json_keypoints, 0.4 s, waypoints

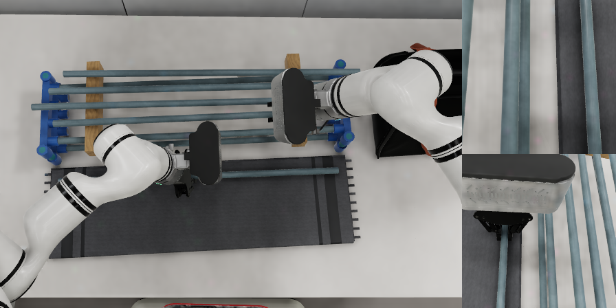R 431 -99 168, 20 39 -90, 97 5 24, 20. L 345 55 27, 11 -22 -97, -99 -5 -10, 12. Camera 145 -4 981, 25 -2 -97, 0 -100 2
{"right": {"points": [406.3, -146.0, 275.7, 411.4, -100.3, 163.1, 450.3, -98.2, 172.8]}, "left": {"points": [331.6, 81.4, 143.3, 328.5, 54.2, 25.4, 360.5, 55.7, 28.6]}}

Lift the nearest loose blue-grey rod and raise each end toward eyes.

{"right": {"points": [406.0, -146.0, 275.1, 411.2, -100.3, 162.5, 449.6, -98.2, 172.1]}, "left": {"points": [331.6, 81.4, 143.0, 321.0, 53.9, 24.3, 368.0, 56.1, 29.0]}}
